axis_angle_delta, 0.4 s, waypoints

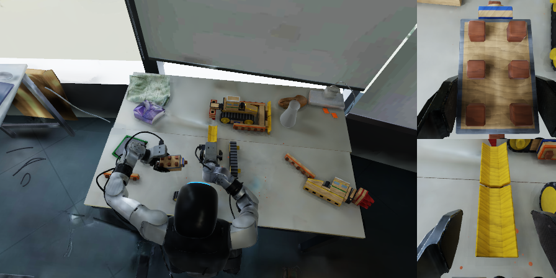R 387 -19 85, 86 1 -52, 1 -100 1, 65. L 311 168 89, 5 -70 -71, -100 -9 2, 63. Camera -153 -39 1107, 51 3 -86, 7 -100 0

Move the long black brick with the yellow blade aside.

right position: 4.7 0.2 -2.3; rotation: 0.03 -1.00 0.06 0.2; gripper: 6.6
left position: 0.0 0.0 0.0; gripper: 2.3
